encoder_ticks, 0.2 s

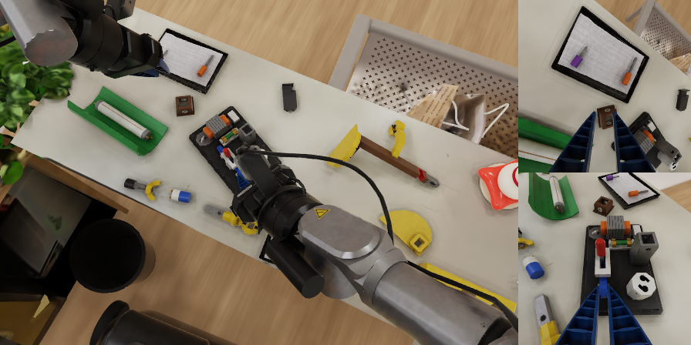R joints -90 -68 112 -113 -4 8 -8, 413 -58 44, 38 63 -68, 86 -51 0, 10. L joints -70 55 -55 -79 79 64 27, 542 169 82, 37 -23 -90, 36 -85 37, 21. Camera 228 -157 758, 27 10 -96, 35 -94 0
1022,1272,3323,761,2002,2138,1954,10,1254,2678,1425,1153,2944,2771,2358,21

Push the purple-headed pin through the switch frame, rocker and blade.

1022,1272,3323,761,2002,2138,1954,0,1251,2648,1424,1222,2891,2764,2611,21
